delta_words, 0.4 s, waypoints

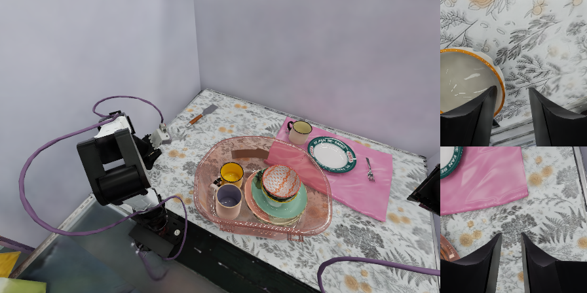R 522 492 234, 44 75 49, 71 5 -71, 21. L -276 658 462, 31 91 28, 53 8 -84, 39. Camera 726, 0 77 64, 100 -1 0

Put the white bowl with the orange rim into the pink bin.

R right 0 tipaway 0 open 1 L left 8 down 24 away 11 tipaway 2 ccw 1 tipleft 1 open 1
